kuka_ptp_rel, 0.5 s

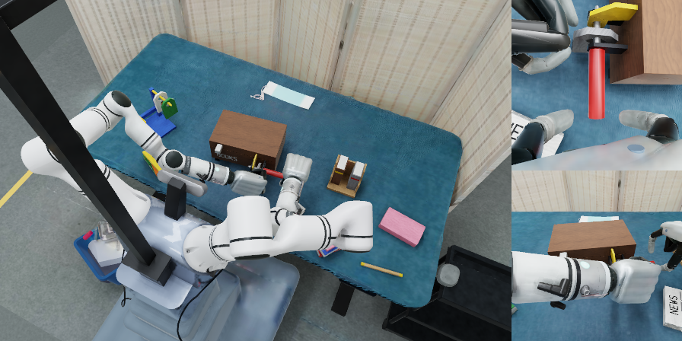R joints 34 -89 12 -110 -44 73 -55, 384 -167 102, 14 40 -91, 97 13 21, 46, tips -3 89 130, -14 127 152, -15 87 76, -34 79 72, -51 80 66. L joints -61 -107 -18 -90 44 27 140, 344 -75 68, 62 11 -78, -9 -97 -21, 25, tips 2 92 123, 21 118 149, 21 87 84, 37 78 73, 54 80 67. Camera -237 -341 1155, 48 22 -85, 42 -91 1

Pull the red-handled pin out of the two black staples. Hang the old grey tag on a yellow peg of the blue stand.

R: PTP_REL {A1 0.36, A2 -2.99, A3 -0.23, A4 3.95, A5 -0.47, A6 -0.63, A7 1.26}
R: GRIP(43.6)
L: PTP_REL {A1 2.01, A2 -2.10, A3 -1.78, A4 5.10, A5 5.11, A6 -4.25, A7 -2.75}
L: GRIP(22.3)
